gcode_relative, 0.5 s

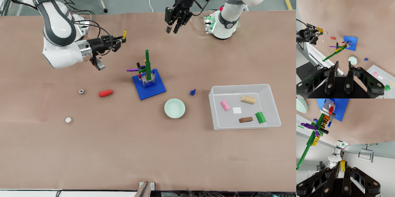R 292 -107 314, -55 77 -32, -72 -63 -28, 17. L 310 135 385, 42 -32 -85, -36 80 -48, 37. Camera 871 50 1022, -35 -4 -94, 0 100 -4

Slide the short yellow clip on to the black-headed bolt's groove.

T1 G91 G1 X9.5 Y-14.1 Z-1.0 A2.1 B0.9 C0.2 S0.0
T2 G91 G1 X-19.6 Y-118.6 Z9.7 A-1.2 B4.0 C0.1 S40.0
